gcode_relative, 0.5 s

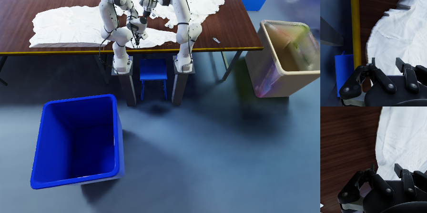R 514 94 42, -27 30 -91, -94 14 32, 60. L 240 167 54, 28 26 -92, 96 -2 28, 60. Camera -1212 12 1350, 46 -4 -88, -4 -100 2

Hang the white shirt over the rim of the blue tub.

T1 G91 G1 X-0.1 Y-0.2 Z-9.8 A0.0 B0.0 C0.0 S59.9
T2 G91 G1 X-0.7 Y-0.3 Z-13.4 A-0.1 B-0.1 C-0.1 S59.9
